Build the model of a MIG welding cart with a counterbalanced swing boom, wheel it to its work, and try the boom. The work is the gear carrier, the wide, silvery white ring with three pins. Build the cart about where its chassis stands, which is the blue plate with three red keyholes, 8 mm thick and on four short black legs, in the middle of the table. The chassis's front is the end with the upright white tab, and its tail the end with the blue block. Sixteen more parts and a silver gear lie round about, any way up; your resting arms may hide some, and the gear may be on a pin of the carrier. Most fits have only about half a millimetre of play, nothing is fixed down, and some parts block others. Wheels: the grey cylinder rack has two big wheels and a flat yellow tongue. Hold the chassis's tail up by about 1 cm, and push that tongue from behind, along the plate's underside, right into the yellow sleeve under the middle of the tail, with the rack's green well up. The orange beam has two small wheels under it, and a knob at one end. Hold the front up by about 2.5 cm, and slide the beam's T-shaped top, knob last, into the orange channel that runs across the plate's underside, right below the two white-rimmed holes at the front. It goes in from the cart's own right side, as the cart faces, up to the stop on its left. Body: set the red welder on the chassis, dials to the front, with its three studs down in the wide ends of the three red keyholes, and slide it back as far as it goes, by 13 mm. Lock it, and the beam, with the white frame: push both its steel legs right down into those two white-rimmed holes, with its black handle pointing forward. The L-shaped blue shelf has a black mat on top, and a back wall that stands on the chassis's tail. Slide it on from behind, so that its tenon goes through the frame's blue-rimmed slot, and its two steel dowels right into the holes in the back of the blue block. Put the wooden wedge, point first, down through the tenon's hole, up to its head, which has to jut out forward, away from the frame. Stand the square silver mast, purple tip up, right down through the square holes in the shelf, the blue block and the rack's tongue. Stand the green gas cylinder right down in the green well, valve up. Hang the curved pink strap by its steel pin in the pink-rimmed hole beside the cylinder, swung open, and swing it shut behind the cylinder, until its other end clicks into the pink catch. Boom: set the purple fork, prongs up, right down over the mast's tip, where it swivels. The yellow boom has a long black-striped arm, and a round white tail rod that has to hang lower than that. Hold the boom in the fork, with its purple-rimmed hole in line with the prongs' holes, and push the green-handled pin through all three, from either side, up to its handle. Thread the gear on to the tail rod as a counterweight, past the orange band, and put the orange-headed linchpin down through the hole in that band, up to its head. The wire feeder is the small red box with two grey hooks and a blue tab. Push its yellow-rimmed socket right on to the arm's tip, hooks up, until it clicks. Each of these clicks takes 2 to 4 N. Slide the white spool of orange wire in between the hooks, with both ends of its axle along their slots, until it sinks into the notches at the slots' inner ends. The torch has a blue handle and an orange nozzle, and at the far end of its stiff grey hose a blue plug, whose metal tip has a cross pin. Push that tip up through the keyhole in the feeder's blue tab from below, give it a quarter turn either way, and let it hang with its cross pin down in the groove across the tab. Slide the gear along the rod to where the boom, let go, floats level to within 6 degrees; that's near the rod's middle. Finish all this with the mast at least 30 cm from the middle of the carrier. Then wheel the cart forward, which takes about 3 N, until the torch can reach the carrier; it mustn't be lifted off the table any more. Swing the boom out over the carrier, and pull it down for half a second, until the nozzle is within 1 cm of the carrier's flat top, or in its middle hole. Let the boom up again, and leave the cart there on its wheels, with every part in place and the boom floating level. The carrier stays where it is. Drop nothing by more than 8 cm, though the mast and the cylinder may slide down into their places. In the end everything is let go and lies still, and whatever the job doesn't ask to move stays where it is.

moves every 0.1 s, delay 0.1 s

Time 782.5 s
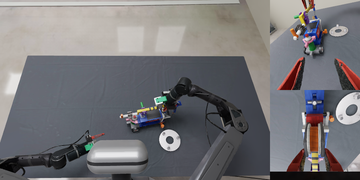C563 R545749350473596494522500402032 L465748302583533545537530412049

R499500500500500500475
R499500500500500500487
R500500500500500500487
R500500500500500500487
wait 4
R500500497500503500490
R501500494500506500490
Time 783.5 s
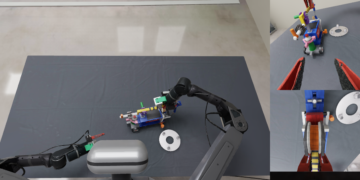C563 R545749349473596494521500402014 L465748302583533545537530412049

R502499490500509500490
R502499487500512500490
R502499486501513500490
R501500486501513501490
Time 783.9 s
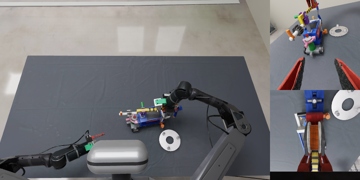C563 R545749345473596498506500400014 L465748302583533545537530412049

R501500489501510501490
R500499490501510500490
R500499489500511500490
R500499489501510501490
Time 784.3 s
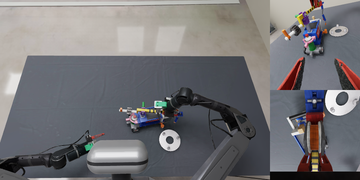C563 R545749340473596503490500401014 L465748302583533545537530412049

R500500494501506501490
R499500494500506501490
R498500493500507501490
R498500492501507501490
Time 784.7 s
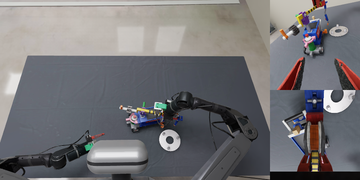C563 R544749337473596506479500402014 L465748302583533545537530412049

R498500493501507501490
R499500495501504501490
R499500496501504501490
R498501495500505502490
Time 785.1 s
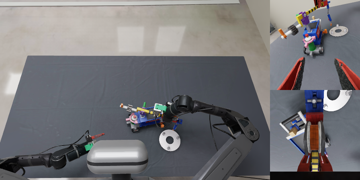C563 R544750335473596509471501404014 L465748302583533545537530412049

R498501496501504502490
R499501496501504502490
R499501496501504502490
R499501498500503502490
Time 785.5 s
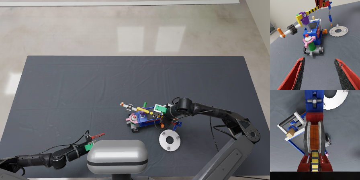C563 R543750333472595512465501406014 L465748302583533545537530412049

R499501498501502502490
R499502499501502503490
R500502499501502503490
R500502499501502503490
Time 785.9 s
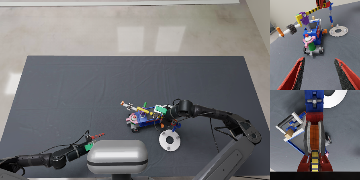C563 R543751332469594513462501407014 L465748302583533545537530412049

R500501499
R499501499501501502490
R499501499501501502490
R500502499501501503490
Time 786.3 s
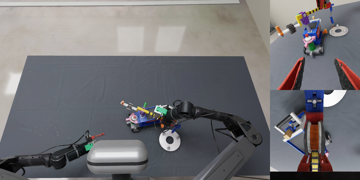C563 R542752332468593515461501408014 L465748302583533545537530412049

R500502500501501503490
R500502500501501503490
hold
R500501500501500502490
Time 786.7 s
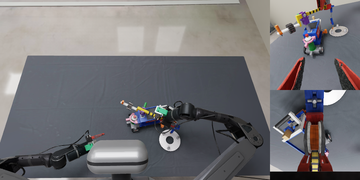C563 R542753331465592516460500408014 L465748302583533545537530412049

R500502501502500503490
R500502501501500503490
hold
hold
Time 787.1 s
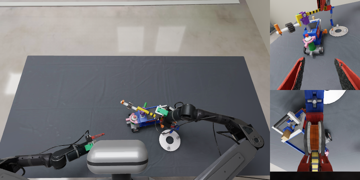C563 R542754331462591517460500409014 L465748302583533545537530412049

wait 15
R500499500500500499490
R500497500499500498490
R501496499498500496490
R501494500498500494490
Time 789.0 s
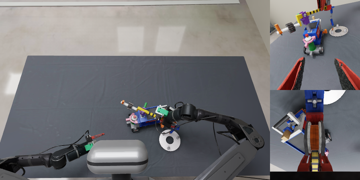C563 R542753331462591516460500408014 L465748302583533545537530412049

R500493500498500494490
R500492500498500493490
R500493500498500494490
R499493501498499494490
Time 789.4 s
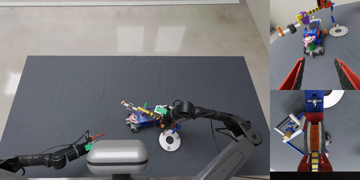C563 R543751331470595513459500409014 L465748302583533545537530412049

R500495500498499495490
R499495500499500496490
R500497500
hold
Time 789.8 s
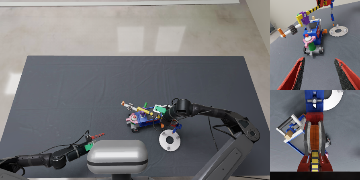C563 R543749331475596511460500409014 L465748302583533545537530412049

hold
hold
hold
hold
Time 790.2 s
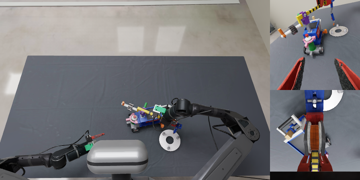C563 R543749331476596511460500409014 L465748302583533545537530412049

R500500500500500500527
R500500500500500500527
R500500500500500500522
R500500500500500500505
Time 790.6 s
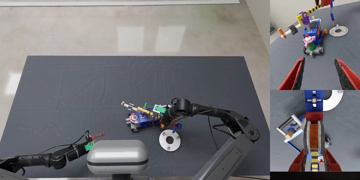C563 R543749331476596511460501409037 L465748302583533545537530412049

hold
hold
hold
R503489499
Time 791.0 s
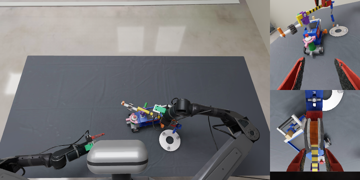C563 R543749331476596511460501409040 L465748302583533545537530412049

R506478497
R508471499
R509470498
R507470499
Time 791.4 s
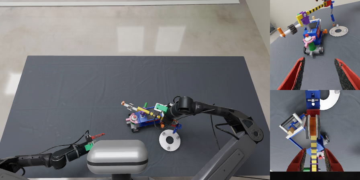C563 R544742330475596510460500408040 L465748302583533545537530412049

R506470500
R505470501
R505469500
R504481501
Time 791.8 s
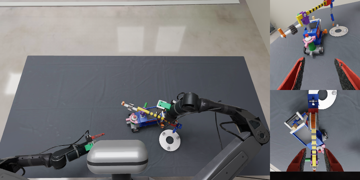C563 R545730329475596510460500408040 L465748302583533545537530412049

R502493501
hold
hold
hold
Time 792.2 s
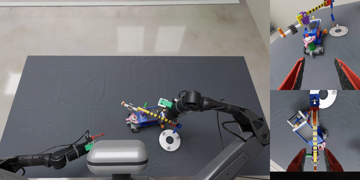C563 R546725330475596512459501409040 L465748302583533545537530412049

hold
hold
hold
hold
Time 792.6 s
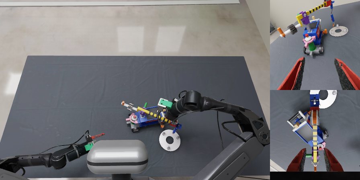C563 R546725330476596512459501409040 L465748302583533545537530412049

hold
hold
hold
hold
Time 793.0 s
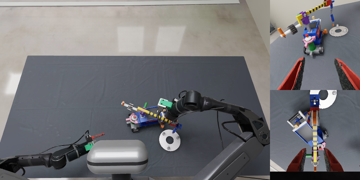C563 R546725330476596512459501409040 L465748302583533545537530412049

hold
hold
hold
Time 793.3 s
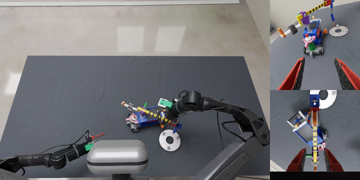C563 R546725330476596512459501409040 L465748302583533545537530412049

hold
hold
hold
hold
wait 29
done
